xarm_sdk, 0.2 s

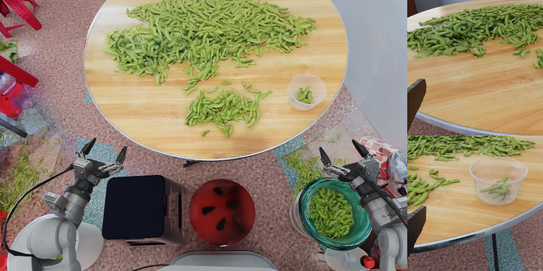R 417 -344 155, 93 24 -28, 24 -97 -1, 100. L 419 333 172, 94 -25 -25, -26 -97 1, 100. Camera 143 -4 880, 38 7 -92, 2 -100 -6
right.set_servo_cartesian([417.1, -343.8, 154.7, -178.1, -73.6, 12.3])
right.set_gripper_position(850)
left.set_servo_cartesian([419.2, 332.6, 171.6, 177.7, -75.8, -12.7])
left.set_gripper_position(850)

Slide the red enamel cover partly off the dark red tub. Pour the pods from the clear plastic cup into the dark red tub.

left.set_servo_cartesian([414.7, 329.3, 166.2, 182.3, -76.1, -18.2])
